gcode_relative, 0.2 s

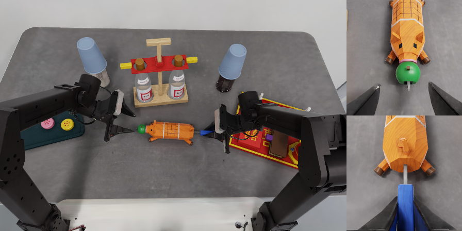R 301 -155 28, 5 71 -70, 100 -6 1, 16. L 321 110 60, -2 -73 -68, -100 5 -2, 55. Camera -2 -12 747, 46 -3 -89, -1 -100 3

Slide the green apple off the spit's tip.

T1 G91 G1 X0.9 Y-0.1 Z1.0 A0.4 B-0.5 C-0.2 S0.0
T2 G91 G1 X-0.1 Y0.1 Z0.6 A0.0 B0.0 C0.0 S56.3
